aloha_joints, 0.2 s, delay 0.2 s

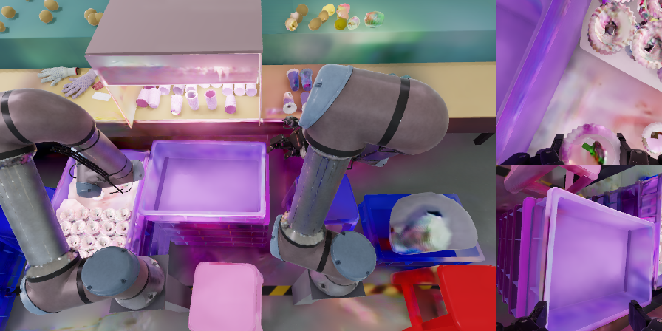R joints 68 -71 134 -140 -53 -24, 458 -173 4, 9 62 -78, 0 78 62, 87. L joints 100 -48 128 -177 -89 -12, 456 524 -147, 12 5 -99, -38 92 -1, 58. Camera -150 -45 937, 51 -1 -86, -6 -100 -2
[1.739, -0.831, 2.227, -3.086, -1.548, -0.207, 0.66, 1.178, -1.241, 2.331, -2.448, -0.916, -0.420, 1.00]

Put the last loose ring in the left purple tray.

[1.808, -0.568, 2.124, -3.264, -1.553, -0.090, 0.20, 1.178, -1.241, 2.331, -2.448, -0.916, -0.420, 1.00]
